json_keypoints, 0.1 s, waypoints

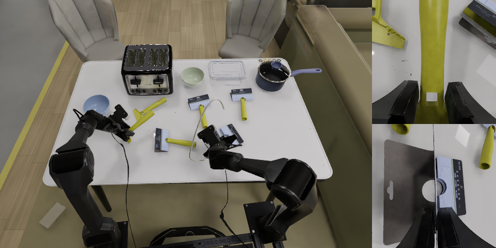R 334 -157 92, 64 -27 -72, 27 -80 54, 1. L 431 256 64, 26 -45 -85, -83 -56 4, 23. Camera -86 27 906, 54 -4 -84, -6 -100 0
{"right": {"points": [257.0, -123.9, 178.4, 330.7, -148.2, 86.2, 336.4, -164.9, 97.6]}, "left": {"points": [399.4, 309.6, 166.5, 412.9, 243.6, 64.9, 448.5, 267.5, 63.2]}}

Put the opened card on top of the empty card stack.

{"right": {"points": [267.4, -130.5, 181.8, 344.1, -160.0, 93.8, 349.7, -174.9, 106.0]}, "left": {"points": [400.9, 306.6, 178.1, 426.7, 245.4, 77.6, 443.3, 256.5, 77.1]}}
